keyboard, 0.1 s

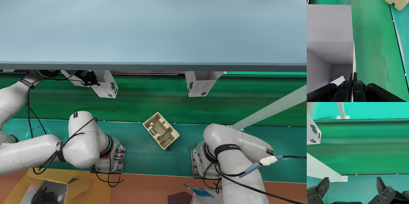R 689 494 203, 5 86 51, 100 -2 -7, 89. L -430 702 531, 47 88 -5, -10 -1 -100, 3. Camera 901, -3 88 47, 100 4 0

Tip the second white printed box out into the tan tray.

L> x2
